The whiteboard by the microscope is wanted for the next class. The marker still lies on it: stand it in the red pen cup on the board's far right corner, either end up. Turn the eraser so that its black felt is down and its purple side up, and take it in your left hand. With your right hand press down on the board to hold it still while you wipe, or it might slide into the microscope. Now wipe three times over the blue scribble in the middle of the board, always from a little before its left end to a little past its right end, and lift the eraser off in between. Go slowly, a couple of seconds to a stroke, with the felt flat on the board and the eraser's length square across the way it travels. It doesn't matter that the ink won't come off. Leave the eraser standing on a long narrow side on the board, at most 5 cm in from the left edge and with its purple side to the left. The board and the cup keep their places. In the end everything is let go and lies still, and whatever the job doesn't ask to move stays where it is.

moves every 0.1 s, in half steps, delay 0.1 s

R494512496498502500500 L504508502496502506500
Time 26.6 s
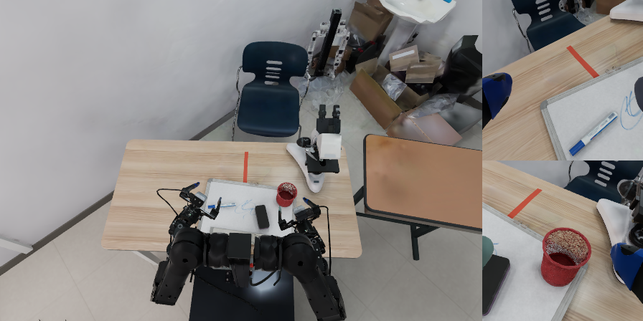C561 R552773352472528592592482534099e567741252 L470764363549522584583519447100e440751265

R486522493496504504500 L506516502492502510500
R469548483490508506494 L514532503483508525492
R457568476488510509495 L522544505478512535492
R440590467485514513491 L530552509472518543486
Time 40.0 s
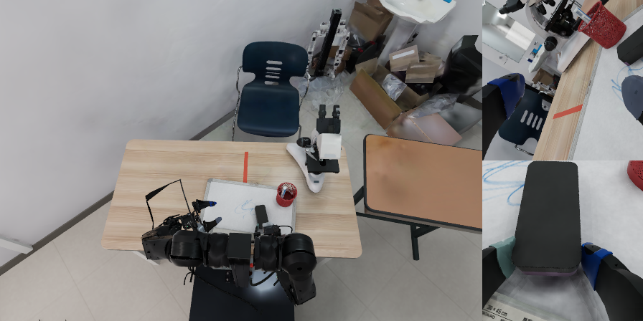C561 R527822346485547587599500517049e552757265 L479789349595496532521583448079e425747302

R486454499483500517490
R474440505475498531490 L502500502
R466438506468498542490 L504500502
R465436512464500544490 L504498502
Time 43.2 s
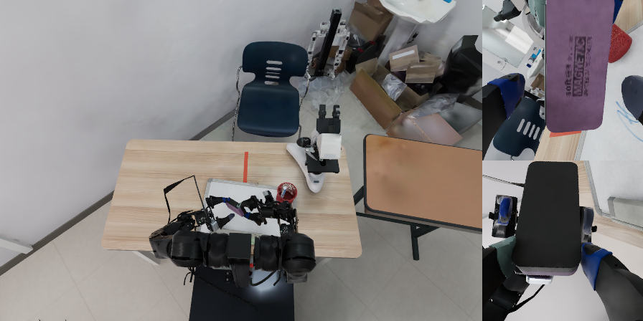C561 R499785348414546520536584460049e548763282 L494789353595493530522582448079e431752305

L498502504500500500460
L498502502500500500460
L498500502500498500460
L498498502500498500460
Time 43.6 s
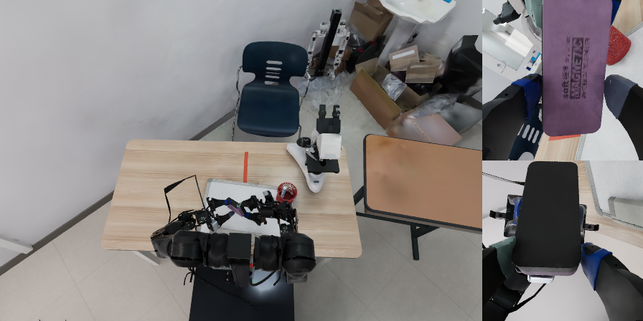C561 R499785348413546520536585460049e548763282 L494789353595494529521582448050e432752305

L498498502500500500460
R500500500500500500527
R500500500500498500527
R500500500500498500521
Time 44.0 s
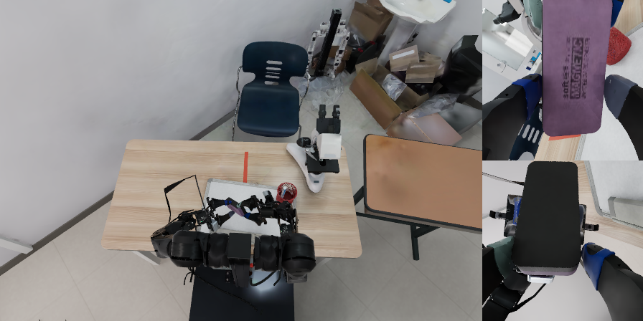C561 R499785348413546520536584460071e548763282 L494789354595493529522582448050e432752305

hold
hold
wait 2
R510496498
R520490495
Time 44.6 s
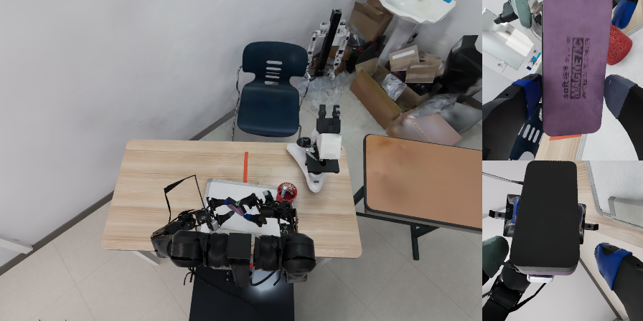C561 R499785348413546519536584460074e549762282 L494789354595493529522582448050e432752305

R540488492506500496500
R551486488508500494500 L500502500498498500490
R567502481519494485492 L498506502488490501490
R573512479531490477492 L496510504478484499490
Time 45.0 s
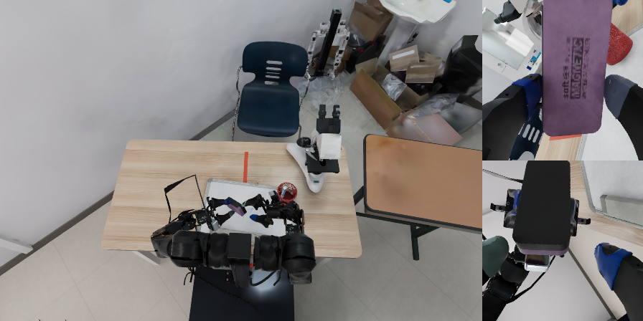C561 R509783346415549521541585467071e553761279 L494789355594494532524581446049e431752304

R571530477537486468485e522486461 L492516504468478499490
R563542475542484466488e514486457 L492520508460470500490
R561550473546484464483 L492520510452466500490
R565554473548484462488 L492522510448464498490
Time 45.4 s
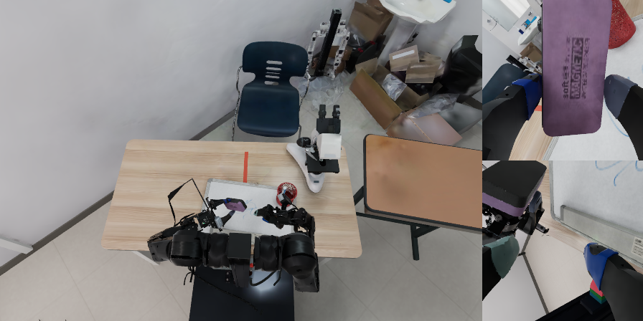C561 R522791342425560528562578499051e558758272 L493794357586506551536563431049e428751300

R561550471546482464483 L492520510450464498490
R559550473542484464488 L494520508452466498490
R559550471542484464484 L492518508454466498490
R557548471542484466489 L492518508454466500490
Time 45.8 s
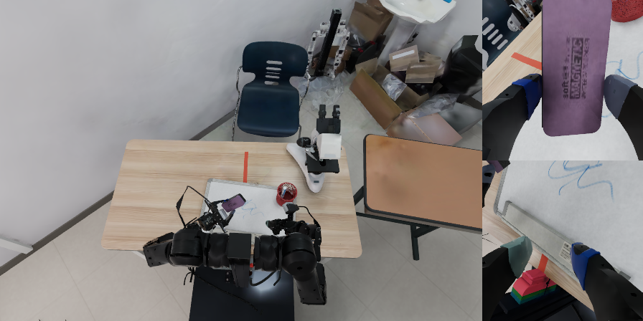C561 R534800337438566542578552533029e561753263 L491799360570527566556536426049e426750296

R559550471542484466483e514472465 L492520510450464500490
R559552469546484466488e533464472 L493518512448462498490e513512483
R552554466539482468488 L495516512452464498490e519518487
R538554466529484477493 L498516510454464496490
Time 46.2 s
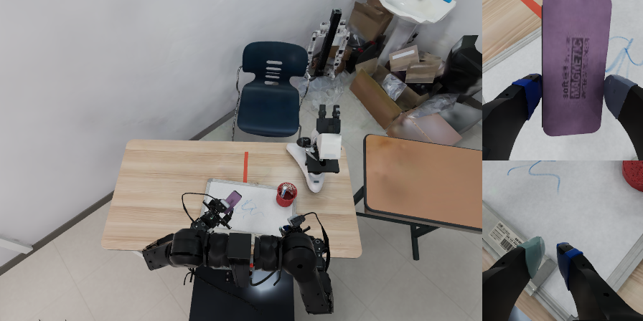C561 R546810333450564558582515555008e563749258 L488804362551554567575510434049e428751294

R529552479523490483493 L497518512452462498490
R521556483515494487500e533496524 L493518516450460498490
R510548492506496496500e529502529 L495512522454462498490
R504542492 L493514520456464500490
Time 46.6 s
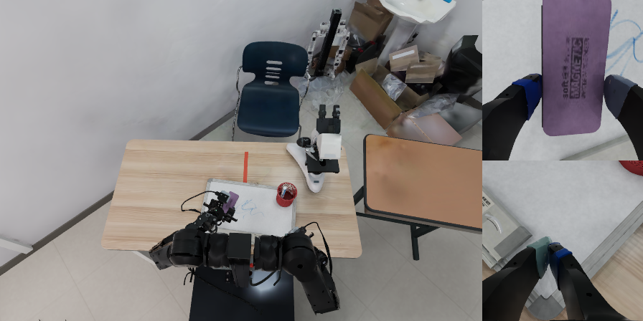C561 R551820330453562563580500560000e567748260 L487809363535577553590489457049e434755297

R498528500 L493520516462468500490
R498520500 L491524514466470500490
R496508500 L492530510476478501490
R496504498e512496505 L494534508484486501490
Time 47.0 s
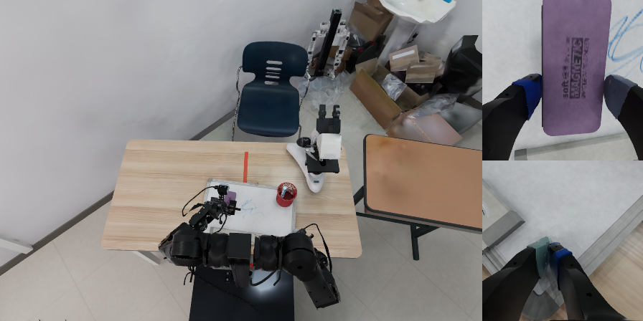C561 R552825330452562563580501560000e569749263 L486814365526588540596481479049e440758302

Re514494505 L494534502490492500490
L494530502e520510495
L498520500e516508491
L498514498
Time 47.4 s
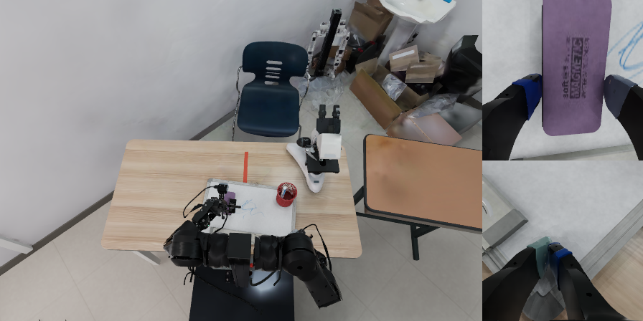C561 R551825329452562562580501560000e570749264 L486819366525589538596480483049e443759304

L496510496
L498506498
L498504498
L498504498
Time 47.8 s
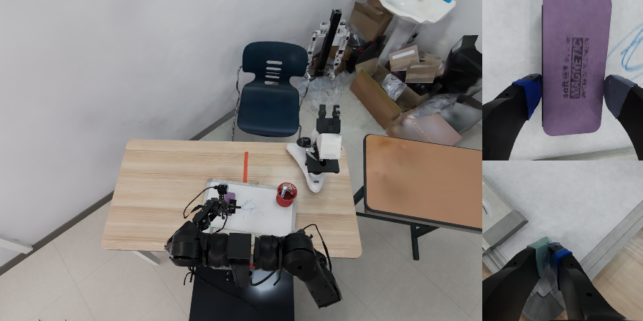C561 R551825329452562562580501561000e570749264 L486820366525589537596480483049e444760303

L498504498
L498504498
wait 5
R500506500 L500504500
R498510502 L500506498
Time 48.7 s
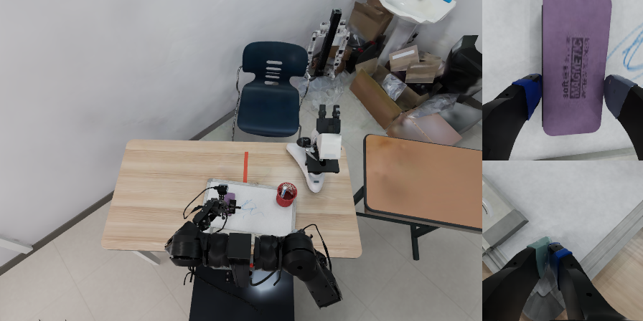C561 R551825330452561563580501560000e570749264 L486820366525589537597480483049e444760303

R498512502 L500508498
R498508500 L500504498
R496508498 L500504498
R496508496 L500506498
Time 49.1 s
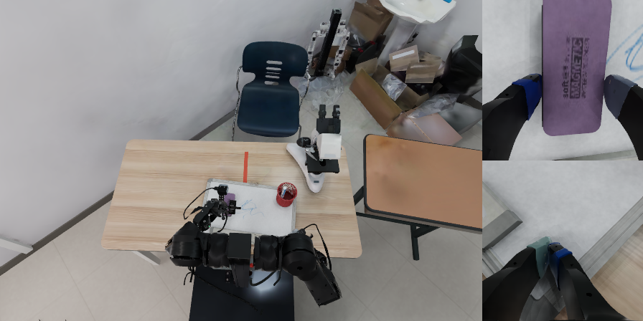C561 R551826331452560564580501560000e570750265 L485821366525589537597480483049e444760303

R496510496 L500508498
R496510494 L502510496
R496512492 L502508496
R496512492e504494496 L502508496
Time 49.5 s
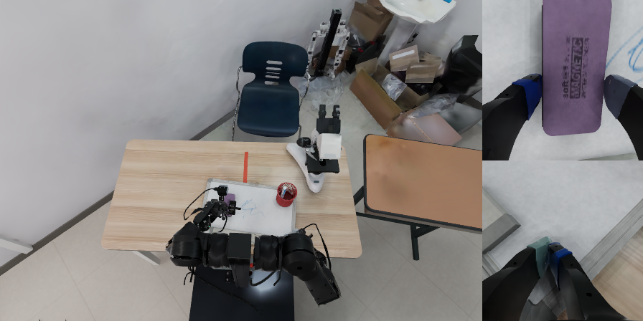C561 R551826331452559564580500560000e569750266 L486822366525589538597480484049e445760303

R498514490e504494496 L500510494
R497514486496498496500 L500510494
R499516486494498496500e502494490 L498510492
R499516488494498496500 L498512492
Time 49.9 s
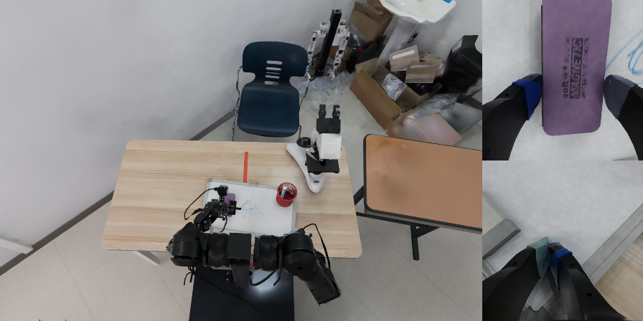C561 R550826332452558566581500559000e570750267 L486823366525588539597480483050e445760303

R499516486494498496500e502494490 L498512490
R501516486492498494500e499494488 L498512490
R501516484492498496500e499494488 L498510490
R503516486492500496500 L504510490
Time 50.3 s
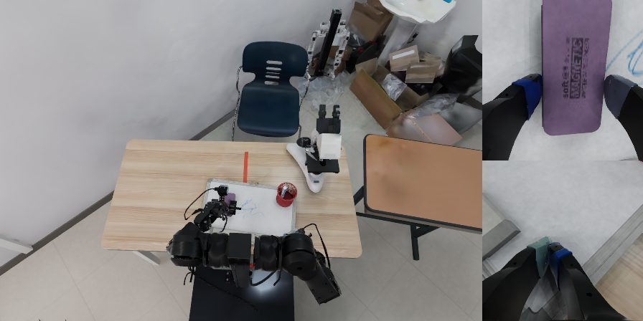C561 R550826332451558566580500560000e570750267 L486823366525588539596480483050e446761303

R503516486494500494500 L510506492
R501516486494500494500 L526498491496502500490
R501514486492498496500 L537496488496504498490
R503514486492498496500 L547496488496506498490
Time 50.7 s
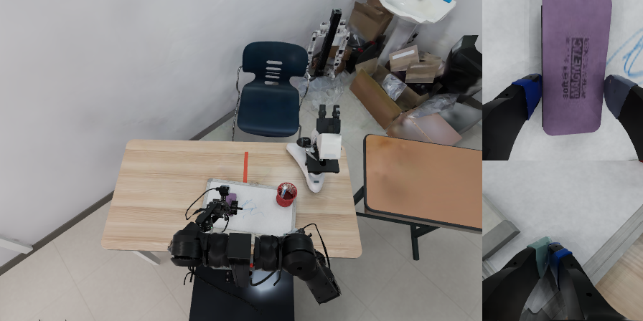C561 R550826333452557566580500559000e570750267 L490823366525589539596480483050e448761303

R503514486492500494500 L548498490
R501516488494500494500 L548502490498504500490
R501516486494498496500 L542506490
R501516486492498496500 L540506490498504500490
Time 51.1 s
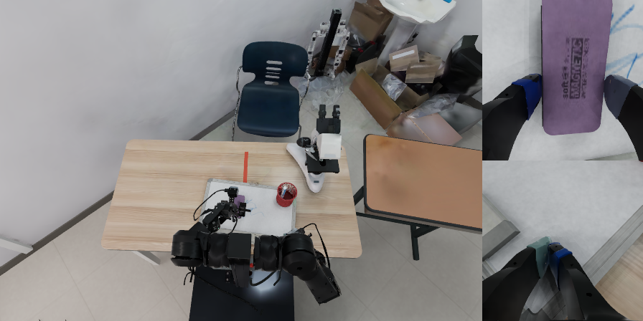C561 R550826333451557566580500560000e570750267 L499823364526589538596480480050e453762304

R501516484492500496500 L543504486
R503516486492500494500 L545504484498504500490
R501516486492498494500 L545508484
R501516486492498496500 L543512486498504500490
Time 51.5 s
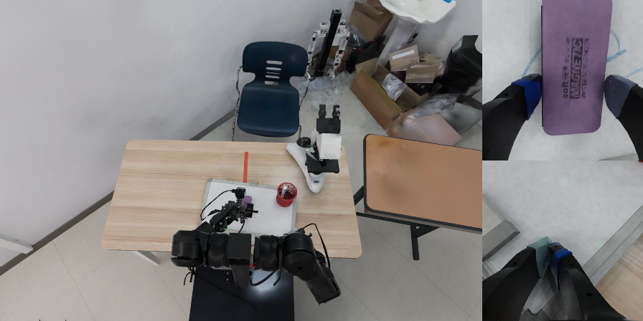C561 R550826333451557566580500559000e570751267 L507823363527588539596480479050e458763305

R501516486492498496500 L543510482496506500490
R503516484492500494500 L545508476494506500490
R503516484492500494500 L545506472492506500490
R501514486494498494500 L545506474492506500490
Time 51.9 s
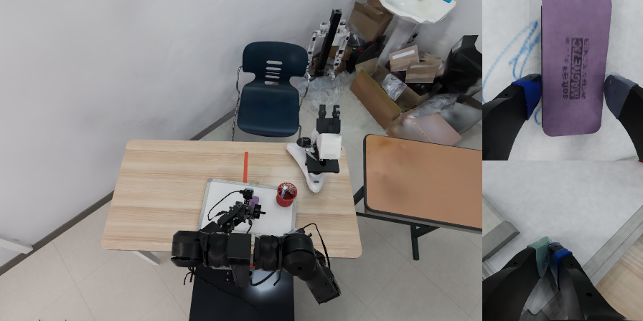C561 R550826333451558566580500559000e570751267 L516823362529588538595479476050e464763306

R503514484494498496500 L543504478494506500490
R503516484492498496500 L541504478496506500490
R501516486492500496500 L539502480496506500490
R501514486494500494500 L539504482496506500490
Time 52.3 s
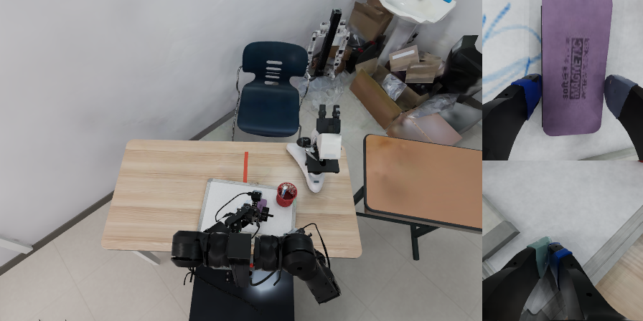C561 R550826333451557566580500560000e570751267 L525823359531588536594479472050e469762307

R503514486494500494500 L541508482496506498490
R503514486492498496500 L539510482496506498490
R501514486492498496500 L537510478496508500490
R503512486494498496500 L523510481496506502490
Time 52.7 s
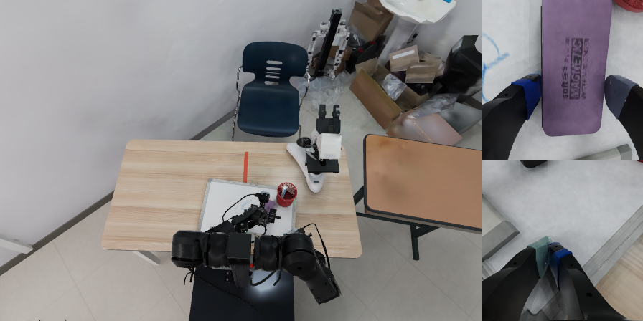C561 R550826333452558566580499559000e570750267 L534823357534587535592476470050e473761310

R503512486494500496500 L511506485496506504490
R503512486494500496500 L498486490494502504490
R503512486494498496500 L490466492
R501514486492498496500 L492458500
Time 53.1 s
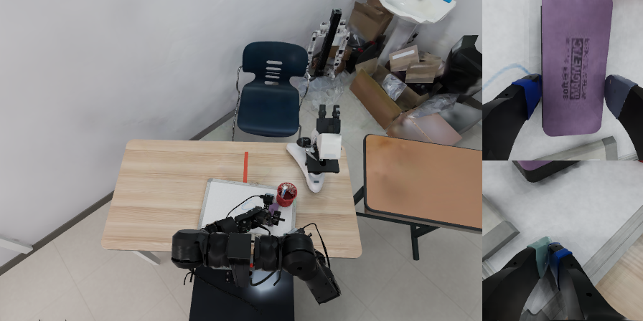C561 R550826333452558566580499559000e570750267 L536820353534589530592476468050e473759315

R503514486494500496500 L490462508
R503514486494500496500 L494478504e492504496
R501514486494498496500 L496494504e498504492
R501514486492498496500 L498506498
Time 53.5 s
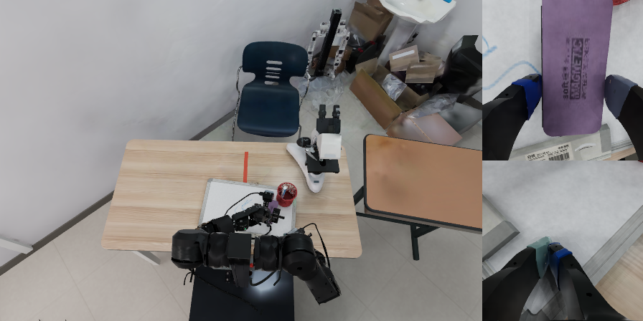C561 R550826333452558566580499560000e570750267 L534815356533588533592477468050e470759315

R503514486492500496500 L500510496
R503514486494500496500 L500500500
R503512486494498496500 L500500500
R503512486494498496500
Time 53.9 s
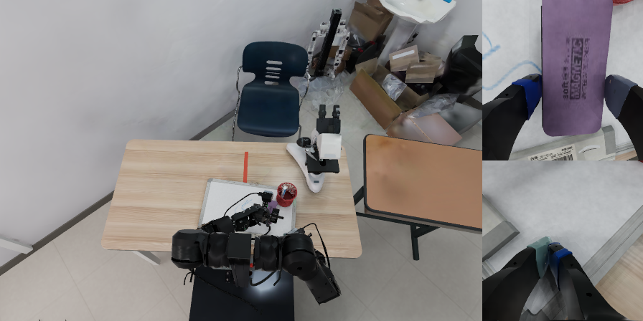C561 R550826333452558566580500559000e570750267 L534817355533589532592477468050e470759315

R503512486494498496500
R503512486494500496500
R503512486494500496500
R503512486494498496500
R501512484494498496500
R501512486494498496500
R503514486494498496500
R501514486494498496500
R503514486494500496500
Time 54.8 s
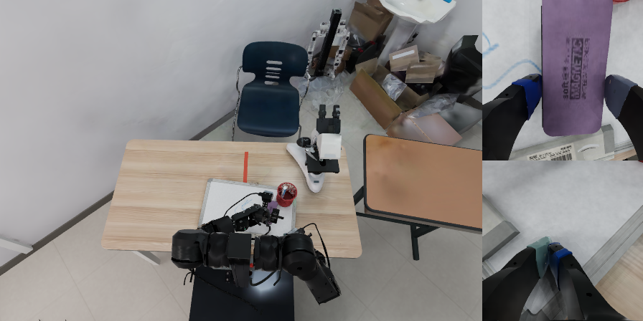C561 R550826333452558566580499560000e570750267 L534817355533589531592477468050e470760315

R503514486494500496500 L484498505502500502490
R501514486494500496500 L470500507502498502490
R501514486494500496500 L447502514502496504490
R503514486494498496500 L425504520500494506490
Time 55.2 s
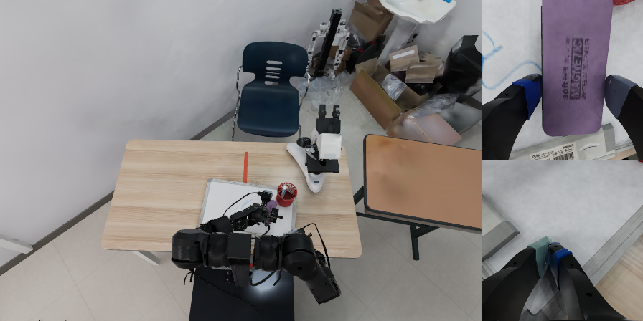C561 R550826333452558566580499560000e570750267 L530816356533589533592477468050e467760315

R503512486492498496500 L433504517500494506490
R503512486492500496500 L435502515500494504490e465506480
R503512486494500496500 L431502513498494504490e463508474
R503512486494500496500 L429506513498492504490
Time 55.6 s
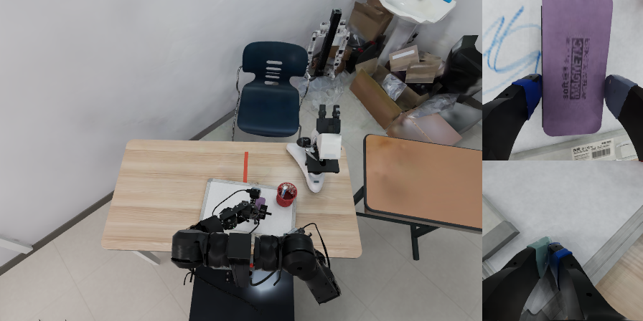C561 R550826333452558566580500560000e570750267 L516816360529590533594480473050e458760313

R501512486494498496500 L429508517502494504490
R503514486494498496500 L427508515502496502490
R503514486494500496500 L427510513500494502490
R501514486494500496500 L427510515e471500473
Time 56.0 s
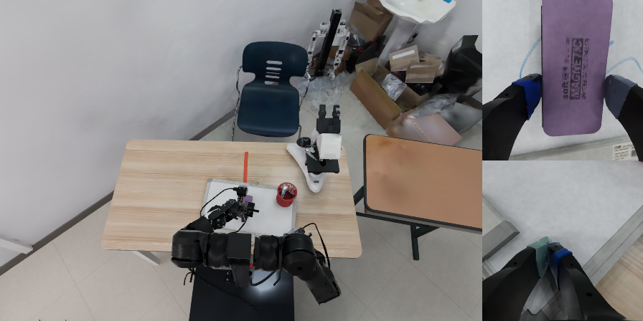C561 R550826333452558566580500560000e570750267 L502818363525590534596482477050e450760310

R501514486494500496500 L429510515500496500490e475502471
R501514486494498496500 L430514511500492502490
R503512486494498496500 L444516509
R503512486494500496500 L456520506500498500490
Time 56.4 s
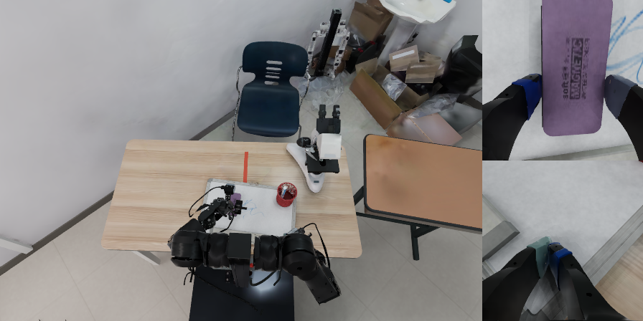C561 R550826333452558566580500560000e570750267 L491820366525590536596481479050e446760306

R503512486494500496500 L470522503
R503512484494498496500 L480524499
R503512486494500496500 L498520496
R501514486494500496500 L504518496
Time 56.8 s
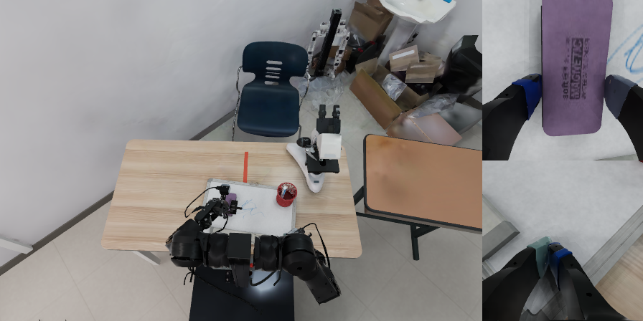C561 R550826333452558566580500560000e570750267 L487823367524590537596482480050e445760306

R501514486494498496500 L518514491
R501514486494498496500 L529512487
R503514486494500496500 L541510480496504502490
R501514486494500496500 L547510476494506500490
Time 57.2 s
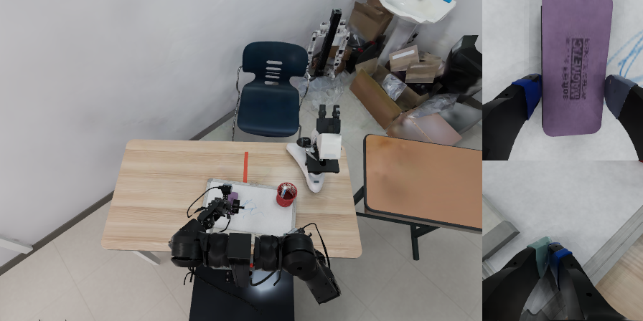C561 R550826333452558566580499560000e570750267 L491823368523589539597483481050e448760307

R501514486494500496500 L547510474494508500490
R501512486494498496500 L545510476494506502490
R503512484494498496500 L545510476494506502490
R503512484494500496500 L547510474494508500490e536508494
